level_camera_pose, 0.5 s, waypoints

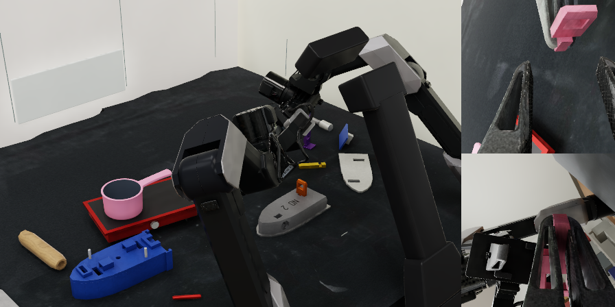R 71 697 1256, -54 32 -78, 60 80 -9, 10. L 73 663 1191, 3 39 92, 72 63 -29, 42. Camera 843, 0 49 87, 100 0 0
R518674564446532422560580491010 L518666548503539592572563471042

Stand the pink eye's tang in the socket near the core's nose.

R515676561447522418569567473000
